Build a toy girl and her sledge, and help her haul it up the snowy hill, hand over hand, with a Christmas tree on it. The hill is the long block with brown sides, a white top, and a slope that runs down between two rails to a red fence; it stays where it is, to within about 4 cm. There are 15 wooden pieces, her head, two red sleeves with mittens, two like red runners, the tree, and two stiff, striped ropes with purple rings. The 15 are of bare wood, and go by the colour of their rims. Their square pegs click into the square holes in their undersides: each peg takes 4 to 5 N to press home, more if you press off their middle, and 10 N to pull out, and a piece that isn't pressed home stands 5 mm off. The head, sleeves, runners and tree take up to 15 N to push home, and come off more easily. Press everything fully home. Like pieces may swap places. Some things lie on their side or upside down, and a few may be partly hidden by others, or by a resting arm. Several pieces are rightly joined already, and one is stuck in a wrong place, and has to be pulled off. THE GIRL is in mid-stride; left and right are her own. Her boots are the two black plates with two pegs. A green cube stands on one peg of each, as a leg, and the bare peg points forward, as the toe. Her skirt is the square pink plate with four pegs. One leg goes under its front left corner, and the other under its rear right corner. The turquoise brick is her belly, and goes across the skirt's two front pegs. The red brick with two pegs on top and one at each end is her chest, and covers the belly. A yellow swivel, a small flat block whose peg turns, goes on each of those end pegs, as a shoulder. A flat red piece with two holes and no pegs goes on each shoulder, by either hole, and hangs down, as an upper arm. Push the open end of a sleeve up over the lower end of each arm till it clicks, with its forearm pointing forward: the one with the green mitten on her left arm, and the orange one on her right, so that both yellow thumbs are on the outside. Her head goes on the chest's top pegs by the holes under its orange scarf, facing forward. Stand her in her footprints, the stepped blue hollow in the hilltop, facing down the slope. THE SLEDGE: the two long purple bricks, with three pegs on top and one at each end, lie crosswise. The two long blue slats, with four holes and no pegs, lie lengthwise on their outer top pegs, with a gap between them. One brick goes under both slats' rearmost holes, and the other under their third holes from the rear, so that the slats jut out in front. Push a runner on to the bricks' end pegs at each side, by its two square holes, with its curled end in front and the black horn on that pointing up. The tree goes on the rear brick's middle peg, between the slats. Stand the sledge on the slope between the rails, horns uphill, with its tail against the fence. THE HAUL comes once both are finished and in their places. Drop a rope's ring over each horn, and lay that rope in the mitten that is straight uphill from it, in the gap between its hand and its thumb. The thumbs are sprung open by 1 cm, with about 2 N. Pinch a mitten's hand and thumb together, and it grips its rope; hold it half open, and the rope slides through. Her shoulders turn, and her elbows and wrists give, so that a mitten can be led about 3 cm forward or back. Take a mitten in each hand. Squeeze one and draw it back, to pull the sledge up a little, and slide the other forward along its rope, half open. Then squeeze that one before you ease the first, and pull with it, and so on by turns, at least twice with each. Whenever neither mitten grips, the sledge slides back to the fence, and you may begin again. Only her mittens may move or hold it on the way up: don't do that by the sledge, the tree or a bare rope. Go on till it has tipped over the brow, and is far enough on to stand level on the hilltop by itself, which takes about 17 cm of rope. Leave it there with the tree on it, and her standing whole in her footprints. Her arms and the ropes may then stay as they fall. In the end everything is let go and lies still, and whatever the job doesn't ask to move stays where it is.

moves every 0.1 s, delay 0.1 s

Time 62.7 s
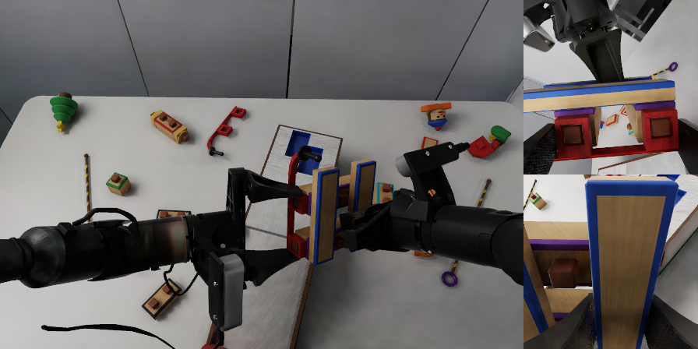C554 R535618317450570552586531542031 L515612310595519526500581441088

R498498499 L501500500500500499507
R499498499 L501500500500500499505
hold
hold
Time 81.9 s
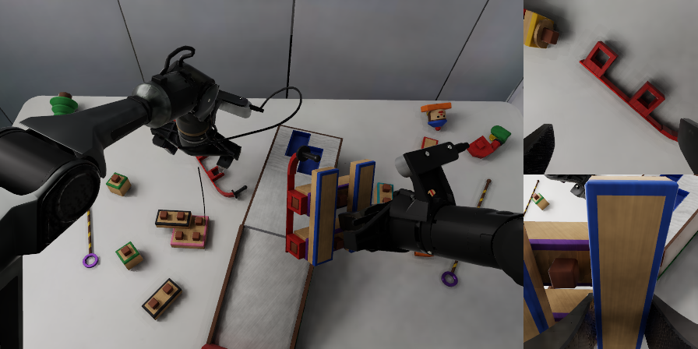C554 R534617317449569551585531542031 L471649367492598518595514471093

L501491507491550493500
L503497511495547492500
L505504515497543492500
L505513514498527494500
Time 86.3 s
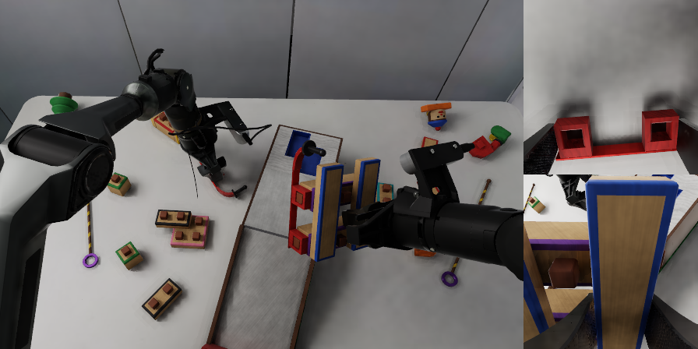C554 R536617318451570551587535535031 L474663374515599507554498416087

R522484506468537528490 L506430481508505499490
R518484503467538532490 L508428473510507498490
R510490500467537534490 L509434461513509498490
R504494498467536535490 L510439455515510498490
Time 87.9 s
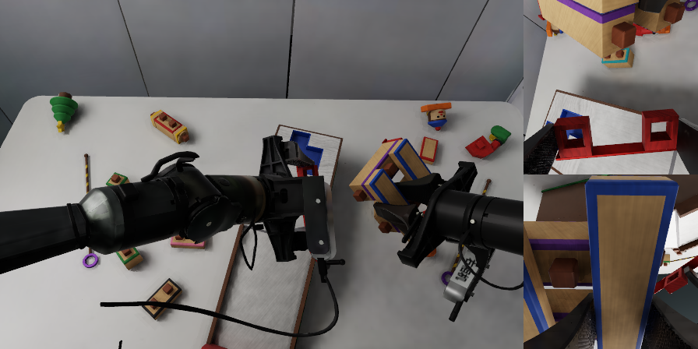C554 R546616322440557556432502426031 L524619323563564545513549414087

R502508501477523527490 L541480479507509487490
R501507500483516520490 L530490496504504492490
R498504498490508512490 L517496504502502496490
R497503497494503507490 L509493505502501497490
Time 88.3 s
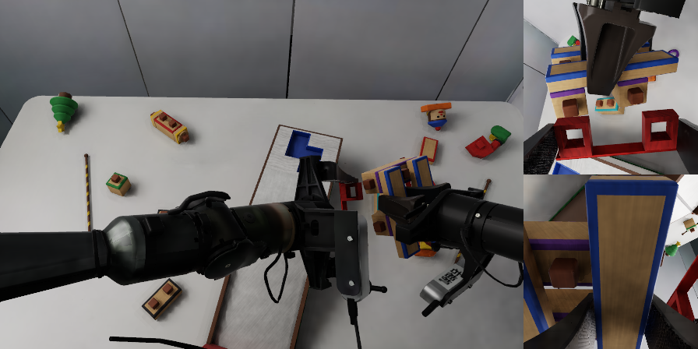C554 R548617323442554561419470450031 L536616315574553542510552415087

R496503497496501504490 L505492504502500497490
R495502496497499503490 L504492503
R495502496497499503490 L504492503
R495502496497499503490 L503492503
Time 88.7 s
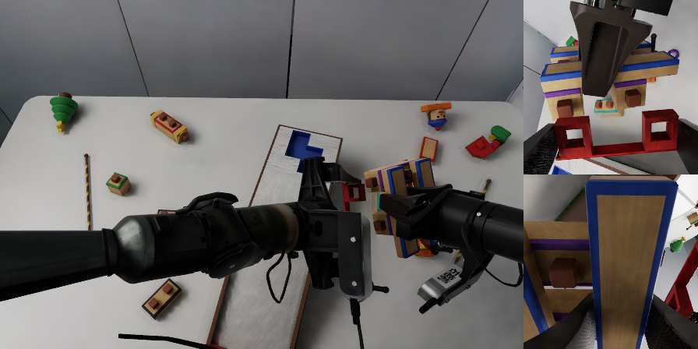C554 R548617324443554562418467453031 L536617316574553542509553416087

R495502496497498503490 L503492503
R495502496497498503490 L503493503
R495502495497498503490 L502493503
R494502495497498503490 L502493503
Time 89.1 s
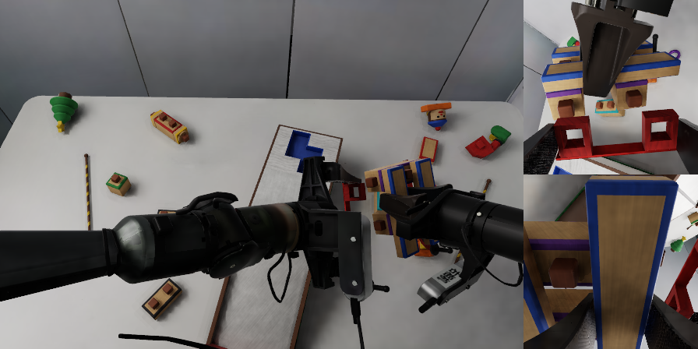C554 R548617324443554562418467454031 L537617316574553542509553416087

R494502495497498503490 L502493503
R494502495497498503490 L503493502
R494502495498498503490 L503493502
R494502495498497503490 L503493502
R494502495498497503490 L502493503
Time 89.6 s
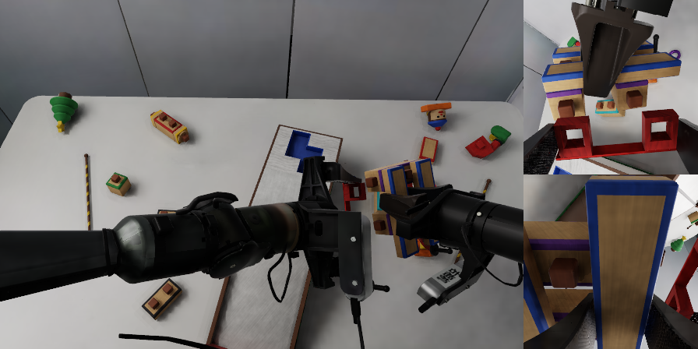C554 R548617324443554562418466454031 L537617316574553542510553416087

R494502495498497503490 L502493503
R494502495497498503490 L502493503
R494502495497498503490 L503493502
R490504492495496504490 L504489503
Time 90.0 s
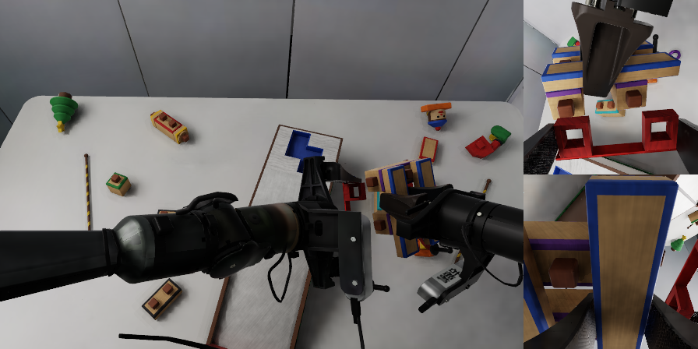C554 R548617324443554562418467454031 L537617316574553542510553416087

R486505491494495506490 L505485504501501497490
R487505491495495505490 L505486504501500497490
R488503491496495505490 L504488503
R494501494498497503490 L501495502
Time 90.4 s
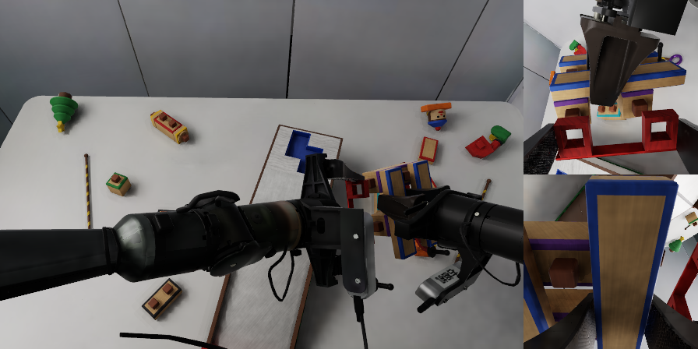C554 R548618324442554561419465454031 L537615316575552542510553416087

R498499497500499501490 L499500501501500500490
R498499497
R497500496
R496500496 L500497502
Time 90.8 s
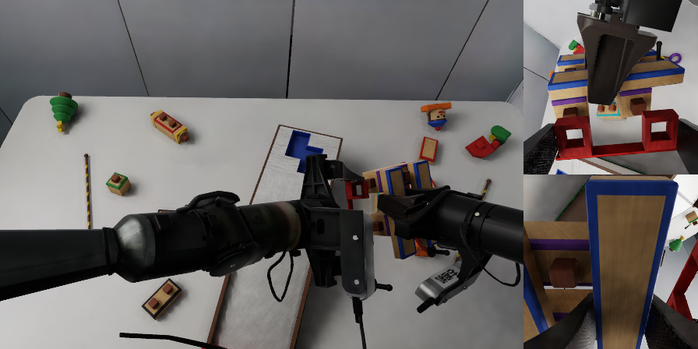C554 R548618324442554561418465454031 L537616316575552542509554416087

R496500496499498501490 L501496502
R495500495499497502490 L501496502
R495500495498497502490 L501496502
R495500495499497502490 L501496502
R495500495499497502490 L501496502
R494500495499497502490 L501497502
R494500495498497502490 L501497502
R494500495498497502490 L501497502
R494500495498497502490 L501496502
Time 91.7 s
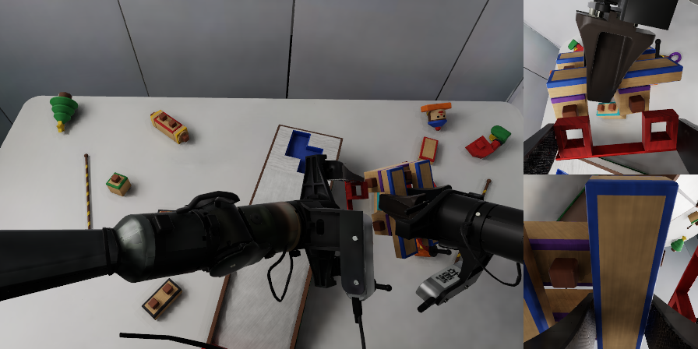C554 R548618324443554562418466454031 L537616316575552542509554416087

R494499495499497502490 L501496502
R490499493498497503490 L501496501
R485499490498496504490 L501496501
R488499492498497503490 L501497501
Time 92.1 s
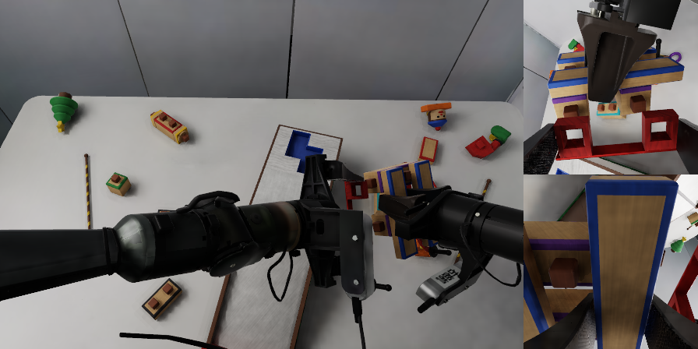C554 R548618324443555561418466454031 L537616316575552542509554416087

R493500494499498502490 L501497501
R496500496 L501496501
R496500496 L501496501
R495501495 L501497501
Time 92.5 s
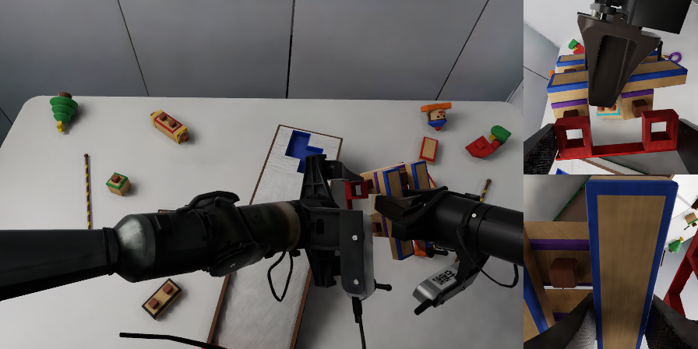C554 R547618323442554561418466454031 L537616316575552542509554416087

R495501495499498502490 L501496501
R495501495499498502490 L501496501
R495500495498498502490 L501497501
R494500495498498502490 L501496501
R494500495499498502490 L501496501
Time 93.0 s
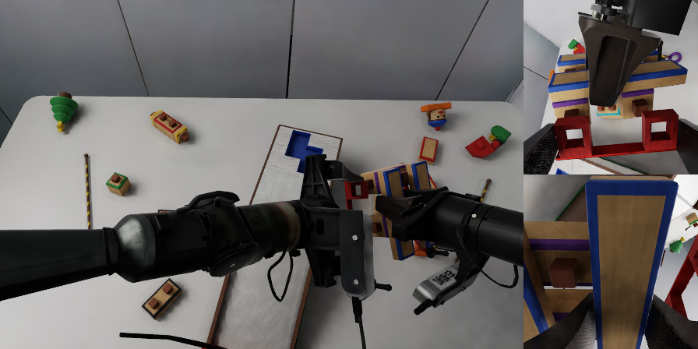C554 R547618323443555561418466454031 L537616316575552542509554416087

R494499495499498502490 L501497501
R495499495499498502490 L501496501
R495500495499498502490 L501496501
R495500495498498502490 L501496501
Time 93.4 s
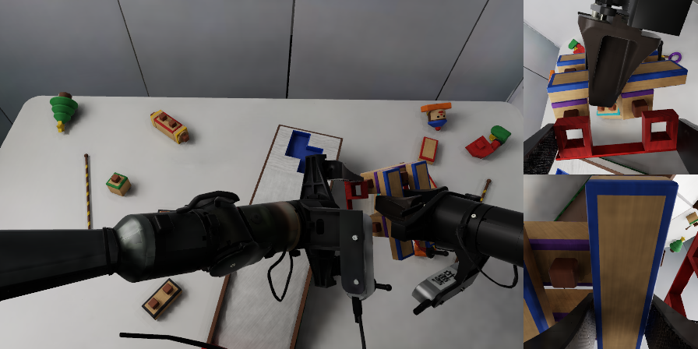C554 R547618323443554562418466454031 L537616316575552542509554416087

R495500495498497502490 L501497501
R495500495498497502490 L501497501
R494500495499497502490 L501497501
R494500494499497502490 L501497501
R494500494499497502490 L501497501
R494500495499497503490 L501497501
R494500495499497503490 L500498501
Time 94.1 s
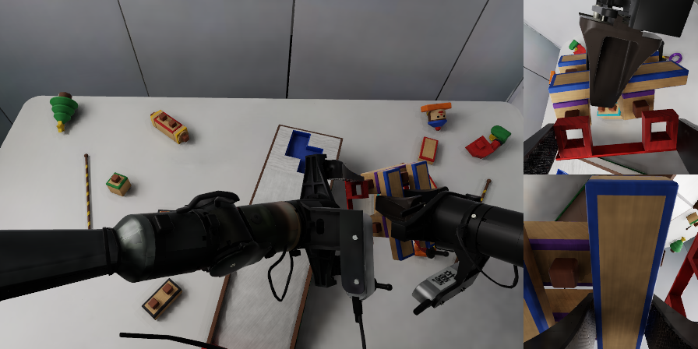C554 R547618323443555562418466454031 L537616316575552542510554416087

R494500494498497502490 L500498501
R494501494498497503490 L500498501
R493501494498497503490
R493500494498497502490 L501498500
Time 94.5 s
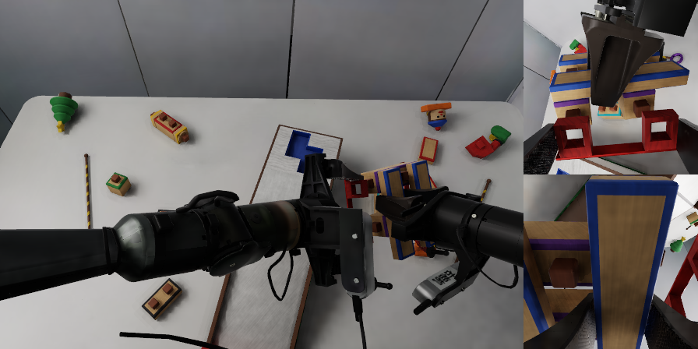C554 R547618323443554562418466454031 L537616316575552542510553416087

R493501494498497503490 L501498500
R494501494498498503490 L501498500
R494500494498497502490 L501498500
R494500494498497502490 L501498500
R494500495498497502490
R494500495498497502490
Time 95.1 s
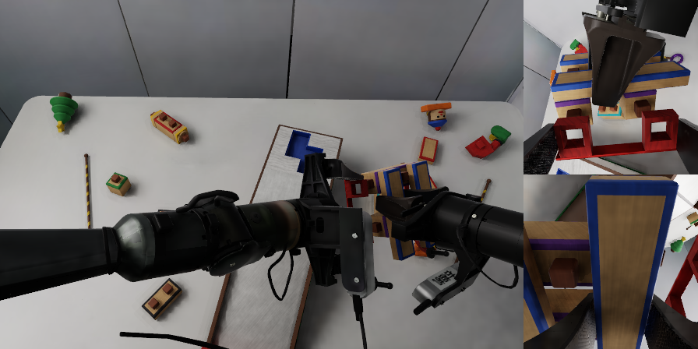C554 R547618323443554562418466455031 L537615316575551542511553416087

R494500495499497503490
R494500495499497503490
R493500495498497503490
R493500494498497503490
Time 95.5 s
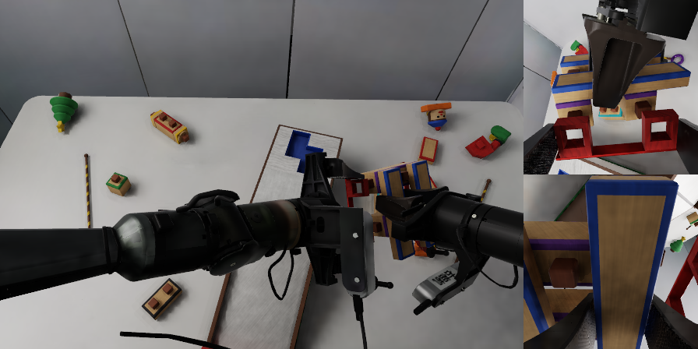C554 R547618323443554562418466454031 L537615316575551542510554416087

R493500494498497503490
R493501494498497502490
R493500494498497502490
R494500494498497503490
R494500495498498503490
R494500495498497502490
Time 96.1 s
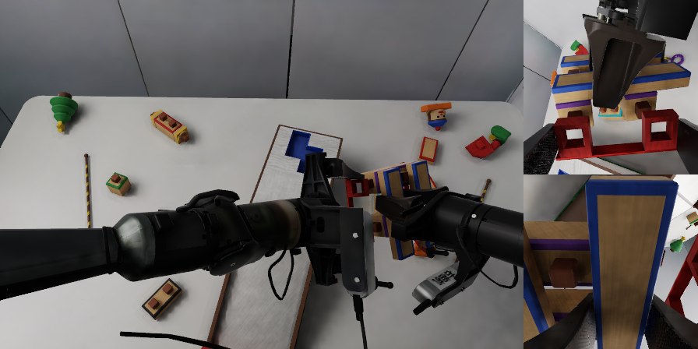C554 R547618323443554562418466454031 L537615316575551542510554416087

R494500494498497502490 L502496506500501498490
R494500495498497502490 L504492513501502496490
R494500495498497502490 L506493513502502496490
R494500495499497502490 L507497510502502498490
R494500495499497503490 L508502505
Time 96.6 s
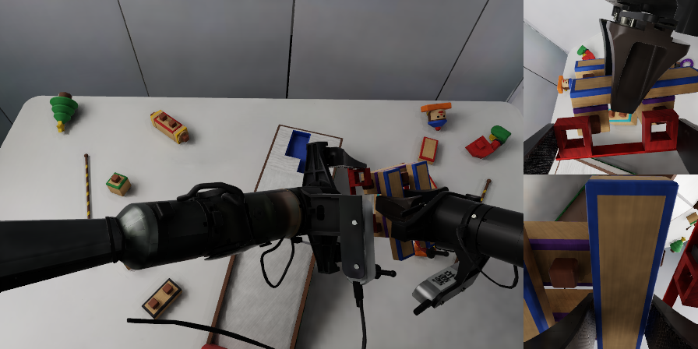C554 R547618323443555562418466454031 L538613320577548542511554417087

R494500495499497502490 L508504504
R494500495498497503490 L507503503
R494500494498497503490 L506503503
R493500494498497503490 L503510498
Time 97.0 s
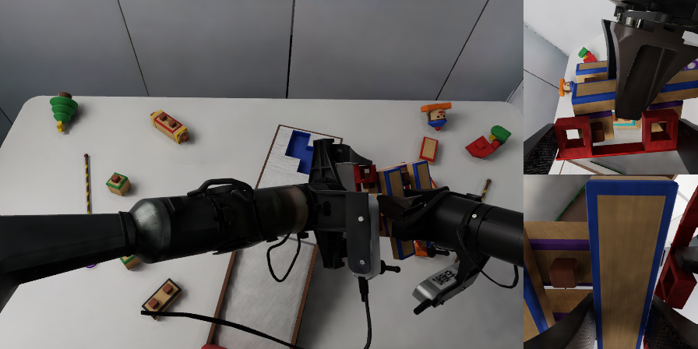C554 R547618324444554562417466455031 L541614322577548542511556418087

R492500493498497503490 L500518494498500501490
R491500493498496503490 L498522492
R491500493498496503490 L496525491497500502490
R491499493498496503490 L496525492498501503490
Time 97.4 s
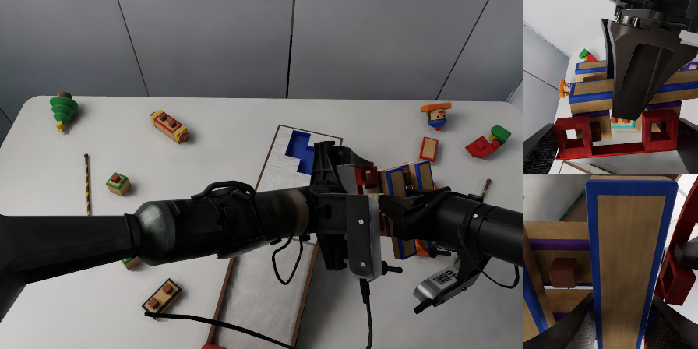C554 R548618324444555563417467456031 L541615321578546542512556418087

R491499493498496503490 L496523493498500503490
R490499493498496503490 L497519495500500500490
R490498493498496503490 L498517496501499498490
R491498493498496503490 L499513498502499497490
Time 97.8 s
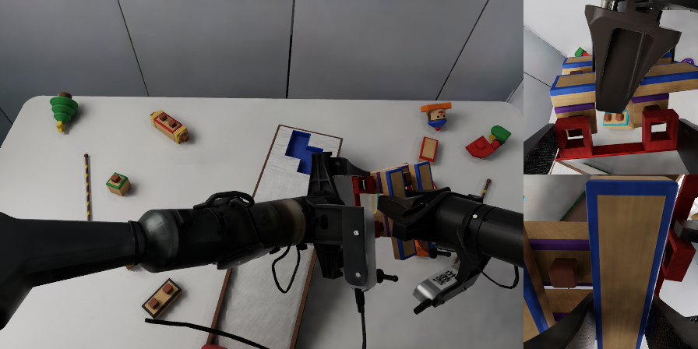C554 R548618324444555562417466456031 L541619320579545542512556418088

R492498494499496503490 L499513499502499496490
R492498494499496503490 L499512499502499496490
R492498494499496503490 L499511499503499496490
R491498494498496503490 L500509500503499496490
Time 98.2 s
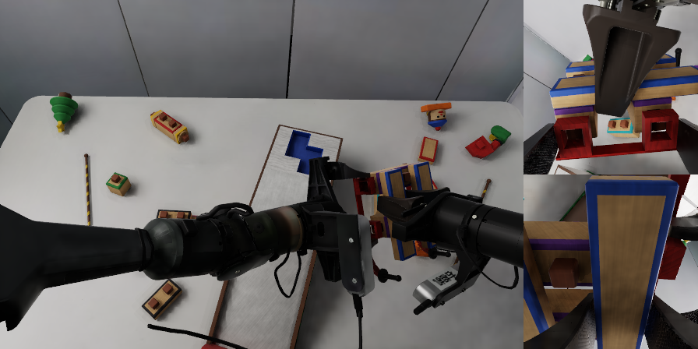C554 R548619324445555562417467455031 L542619320581538544516558420088

R491498494498496504490 L500508501503499496490
R490498493498496504490 L500498503502499497490
R490498493498496504490 L500489506
R490498493498496504490 L498493502
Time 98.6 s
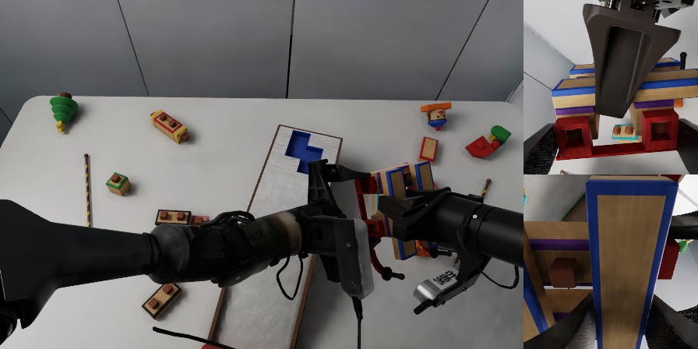C554 R548619324445555563417467455031 L542619321583533545519559422088

R490498493498496504490 L497498498499499502490
R489498493498496504490 L497497498
R490498493498496504490 L496497498
R490498493498496504490 L497498500
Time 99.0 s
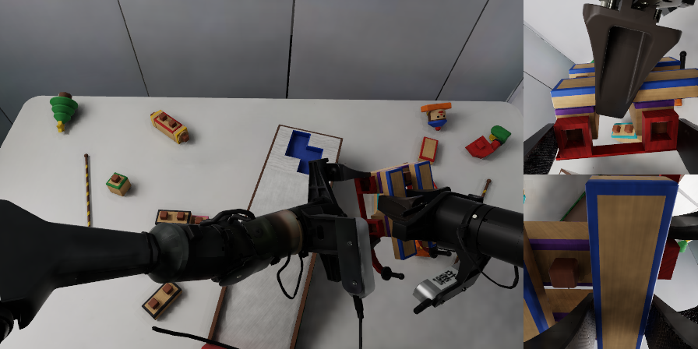C554 R548618324445555563417467456031 L542619321582534545519559422088

R491498493498496504490 L497498500
R491498493498496503490 L497497500
R491498493498496503490 L497497500
R491498493498496504490 L497498500
R491498493498496503490 L497498500
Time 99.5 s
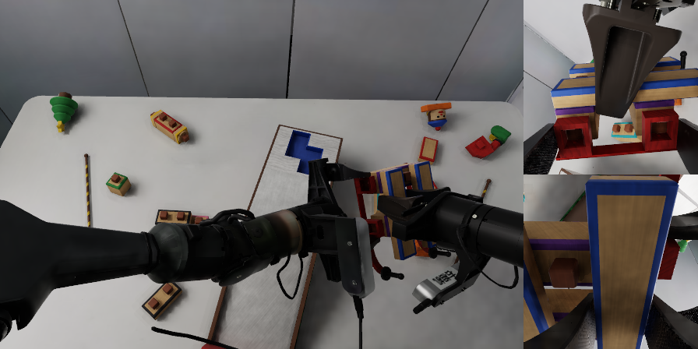C554 R548618324445555563417467456031 L542619321582534545519559422088

R491498493498496503490 L497498500
R491498493498496503490 L497497500
R491498493499496503490 L497498500
R490498493499495503490 L497498500
R491498493499495503490 L497498500
R486496490498494504490 L503503502500501500490
R482494486499492505490 L509508505499502500490
R475491480498488507490 L510511505
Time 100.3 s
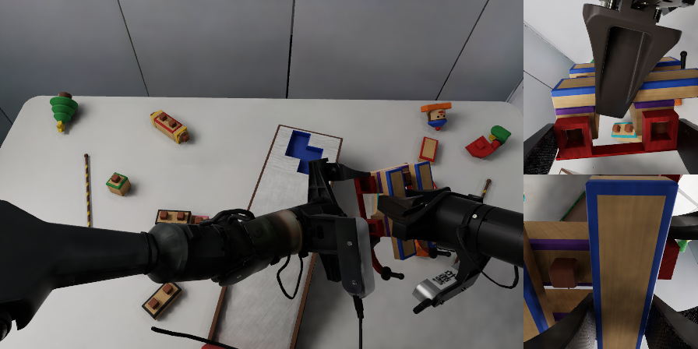C554 R548618324445555563416467456031 L542619321582534545519559421088

R467489474497484510490 L510512504
R459487467495480512490 L508514503498500501490
R453485461495477514490 L507516503498500502490
R454485461495477514490 L506516502498500503490
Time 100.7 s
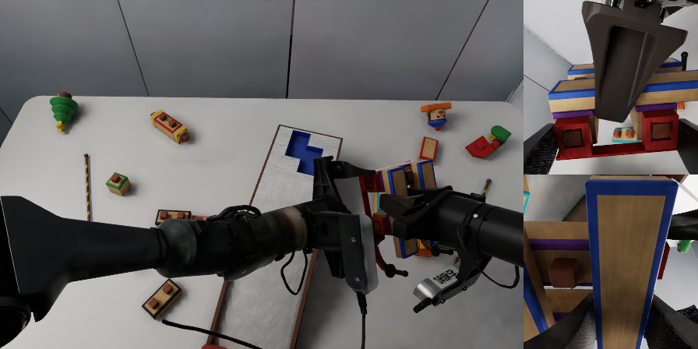C554 R549618324446555564416469456031 L544620322583533544518559422088

R454485461495478513490 L505516502498500503490
R454485461495478513490 L505516502498500503490
R454485461494478514490 L505515501498500502490
R454486460494477514490 L505516501497500502490
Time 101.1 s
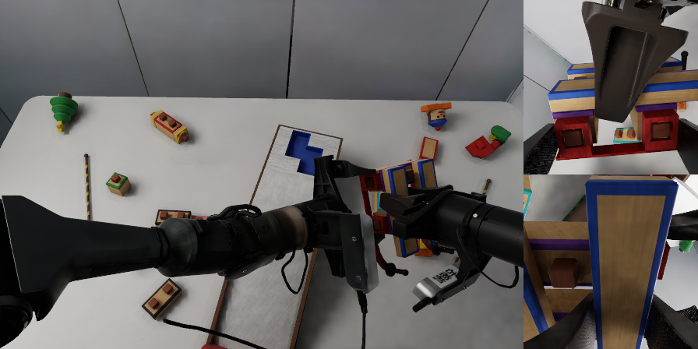C554 R549618325447555565415470456031 L544619322583533545518560422088

R454486460494477514490 L505516501497500502490
R454486460494477514490 L505516501497500502490
R454486460494477514490 L505516501497500502490
R454486460494477514490 L505516501497500502490
R454486460494477514490 L505516501497500502490
R454486460494477514490 L505516501497500502490
R454486460494477514490 L505516501497500502490
R454486460494477514490 L505516501497500502490
R454486460494477514490 L505516501497500502490
R500500500500500500490 L500500500500500500490
hold
R495499497 L500502500
R494498496499498502490 L500502500
R494498496499498502490
R494498496499498502490 L500501500
R494499496499498502490 L500500500
R494499496499497502490
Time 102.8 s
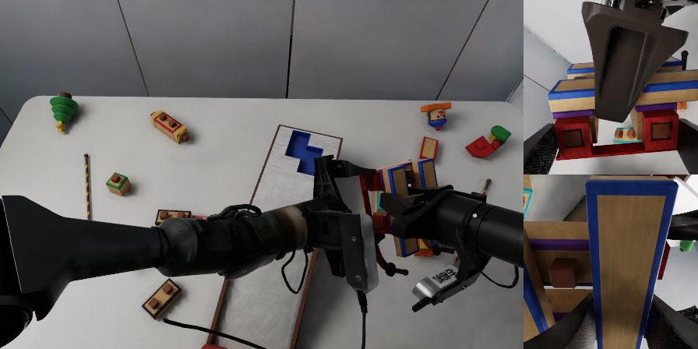C554 R549618325447555565415470457031 L544619322583533545518560422088

R494498496499497502490
R494498496499497502490
R494499496499497502490
R494498496499497502490
R494498496499497502490
R494498496499497502490
R494498496499497502490
R494498496499497502490
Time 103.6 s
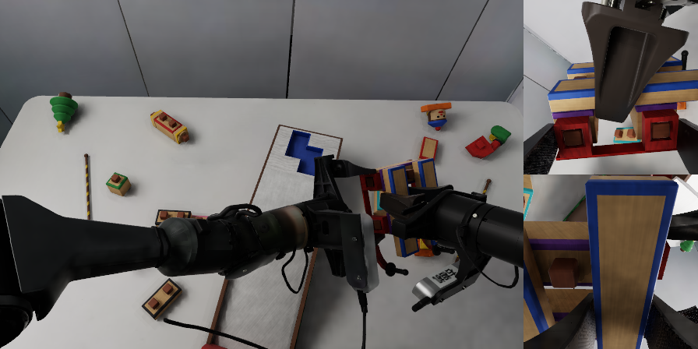C554 R549618325448555565415470457031 L544619322583533545518560422088

R493498496499497502490
R493498496499497502490
R494498496500497502490
R494498496500497502490
R494498496499497502490
R495499497499498502490
R498499499500499501490
R500500500500500500490
hold
R498499499
R498499499
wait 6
L500500500500500500514
L500500500500500500507
L500500500500500500505
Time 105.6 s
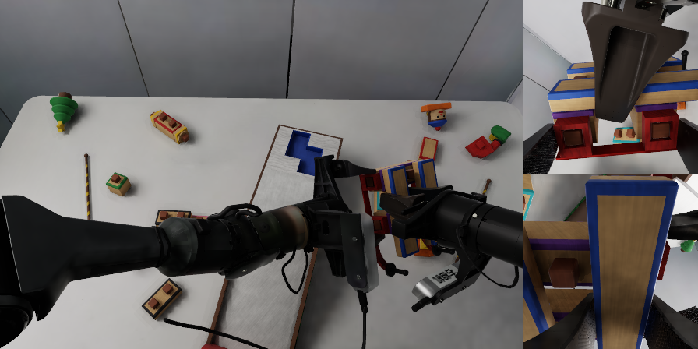C554 R549618325448555565415470457031 L544620322583533544518559422090

hold
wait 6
L496499498
L492498495
L485497492
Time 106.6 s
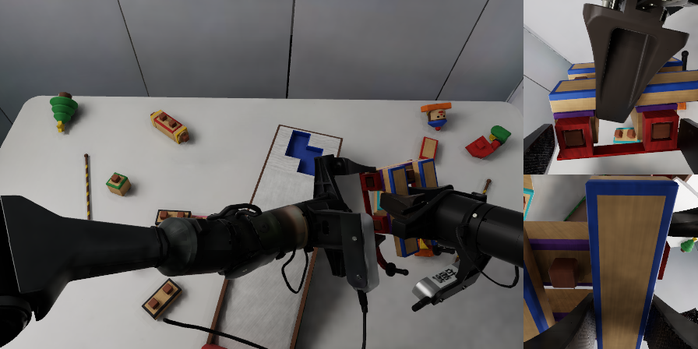C554 R549618325448555565415470457031 L544619322583533545518560422093

L481498489
L480498488
L480497488
L484498491
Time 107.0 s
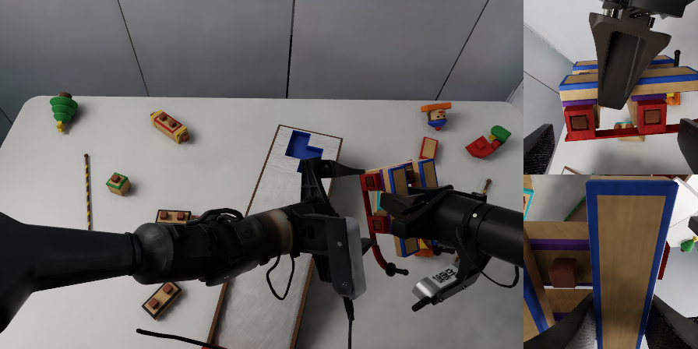C554 R549618325448555565415470457031 L540617319583533544518559422093

L488499493
L493501496
L496502498
L498502499
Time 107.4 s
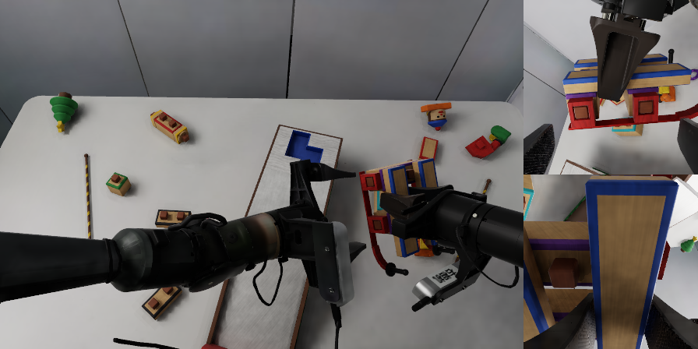C554 R549618325448555565415470457031 L536616317583533544518559422093

L498502499
L498502499
L498501500
L499501500
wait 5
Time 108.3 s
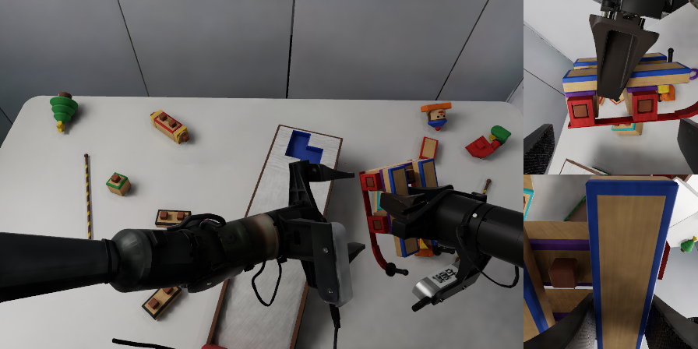C554 R549618325448555565415470457031 L535616317583533544518559421093

hold
hold
hold
L492498508500497501500
L484495516500495502500
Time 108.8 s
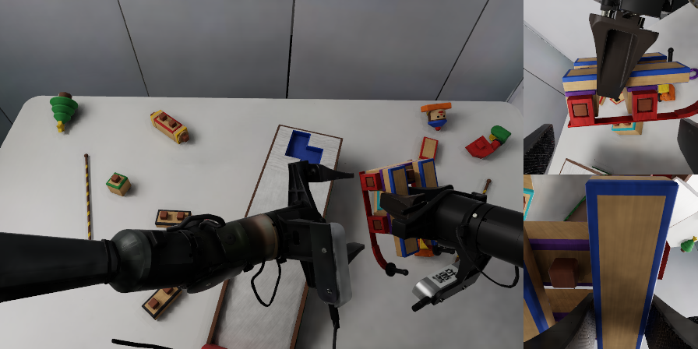C554 R549618325448555565415470457031 L535616317583533544519559422093

L466490532499489505500
L451487543497484507500
L439486547495480508500
L433484545494479508500
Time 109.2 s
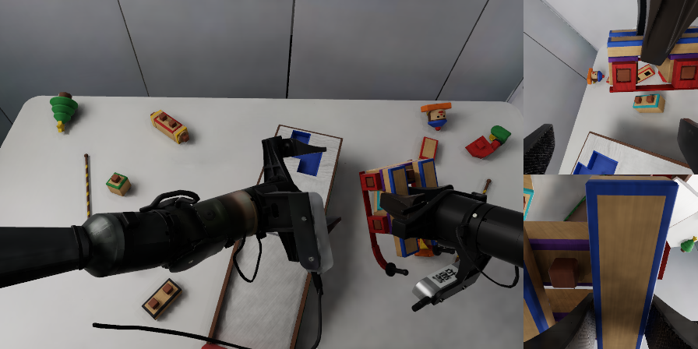C554 R549618325448555565415470457031 L524612328576536554526560424093

R490497495501493498490 L429482539494479507500
R479493490503486496490 L427481535494479507500
R459486476506470490490 L424482528493479506500
R444483462508457486490 L422482522493478506500
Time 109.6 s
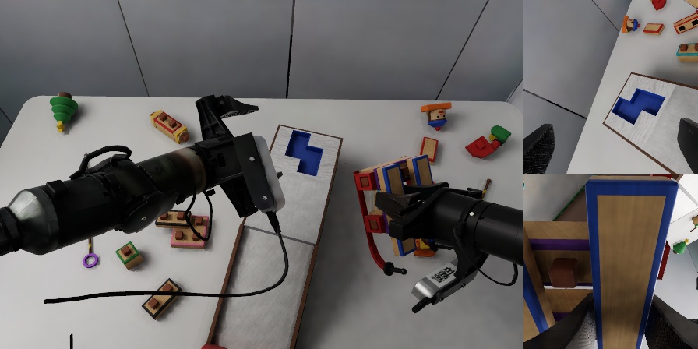C554 R545616323444555562418473449031 L501606342557545569539559429093

R441483450509450481490 L425484514493479505500
R446487443510448479490 L428485508493480505500
R459498445510450475490 L446489502494485503500
R468507449511452473490 L462492499495490502500
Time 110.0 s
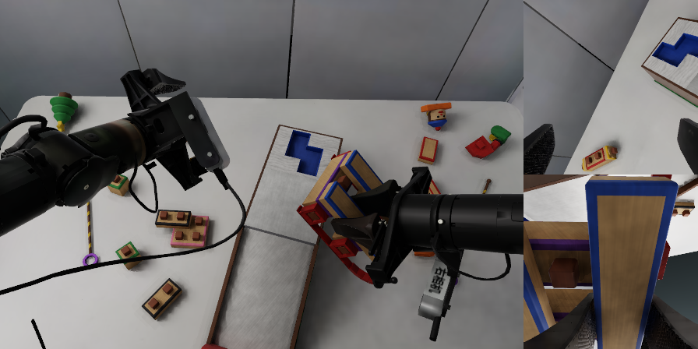C554 R526609308428561532455494411031 L477601348537552577552558437093

R478519458513454470490 L482495499496495501500
R483527466515455469490 L493497499497498500500
R487536475516455468490 L499497499
R489541482517455467490 L500497499
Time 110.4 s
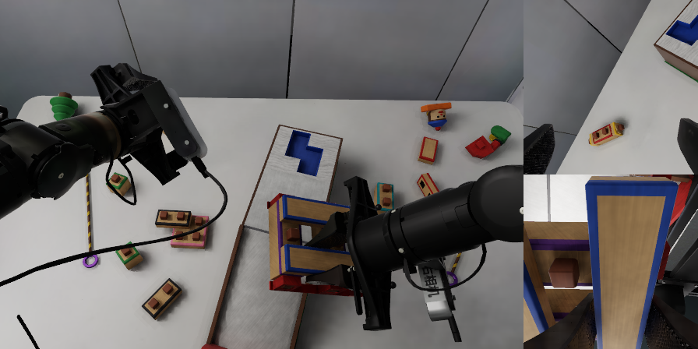C554 R517613294440580505509512401031 L470600348531555578555556438093

R490545488518454468490 L501497500
R490547491519454468490 L501497500
R489547493519453469490 L501497500
R489546494520453470490 L501497500
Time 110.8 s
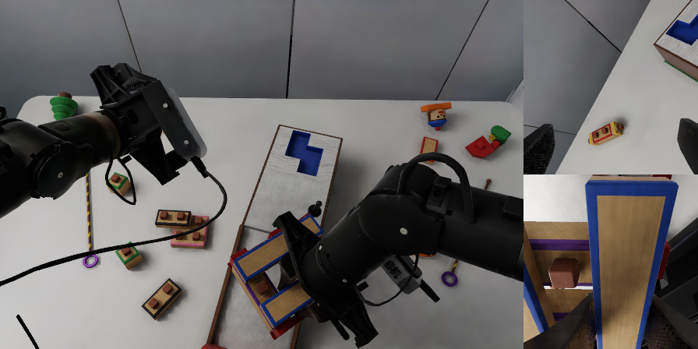C554 R513626288472596496561515422031 L470600348531555578555556438093

R489543495519457474490 L501497500
R489540495517461477490 L501497500
R492535494513473484490 L501498500
R494532493509482490490 L501498500
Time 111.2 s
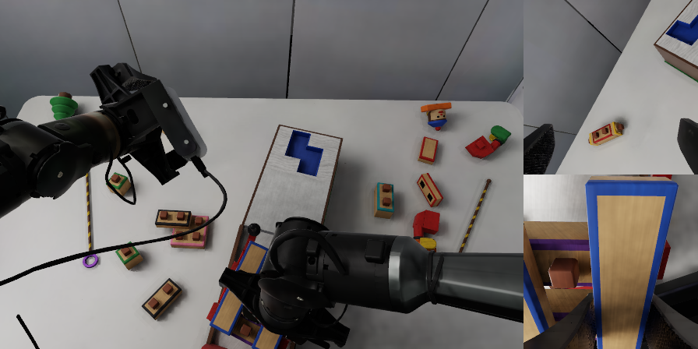C554 R508640285498600506591504460031 L470600348531555578555556438093

R498523495505491495490 L501498500
R500518497503496497490 L501498500
R502512500502498498490 L501498500
R504508502502499498490 L501498500
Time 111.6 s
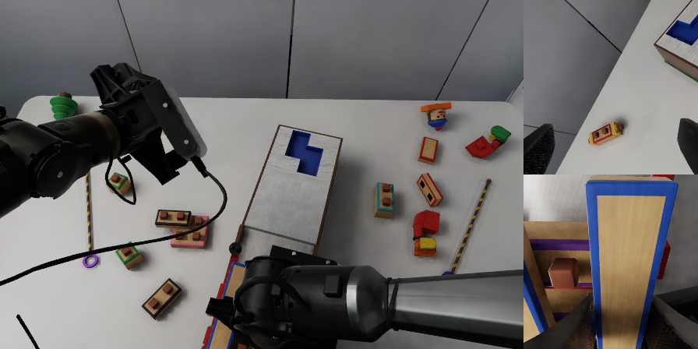C554 R507645283503599510595500470031 L470600348531555578555556438093

R504506503502499498490 L501498500
R504506503502499498490 L501498500
R504506503502499498490 L501498500
R504506503502499498490 L501498500
R504506503502499498490 L501498500
R504506503502499498490
